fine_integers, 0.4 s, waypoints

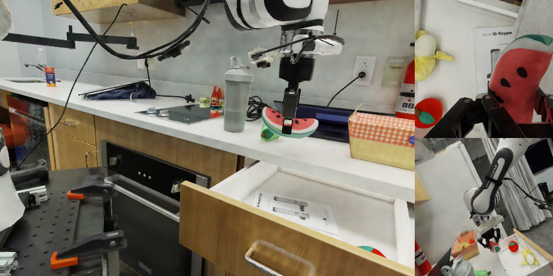R 624 -2 75, 1 1 -100, 68 74 1, 44. Camera 216 -472 205, 37 89 -27, 93 -37 6
62384,-176,7458,11414,29225,173,4447

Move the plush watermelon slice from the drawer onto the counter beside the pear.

69372,2962,3625,9817,29796,-7,475
